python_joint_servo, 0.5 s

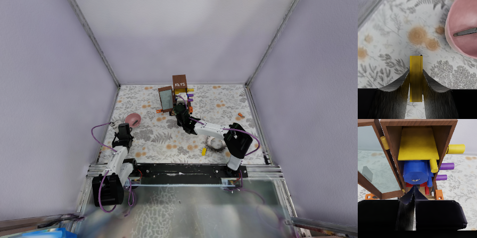R joints 54 101 68 22 49 9, 386 12 221, 99 7 -12, 7 -100 0, 0. L joints 6 49 19 -17 -25 -24, 218 392 52, 58 49 -65, 65 -76 0, 21. Camera -173 -1 957, 51 2 -86, 1 -100 -2
right.servo_j([0.939, 1.768, 1.183, 0.383, 0.858, 0.155])
right.gripper.move(0.000)
left.servo_j([0.110, 0.857, 0.328, -0.292, -0.434, -0.423])
left.gripper.move(0.021)

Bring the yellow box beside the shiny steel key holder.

right.servo_j([0.904, 1.799, 1.247, 0.349, 0.814, 0.156])
left.servo_j([0.115, 0.804, 0.556, -0.606, -0.334, -0.348])
left.gripper.move(0.000)
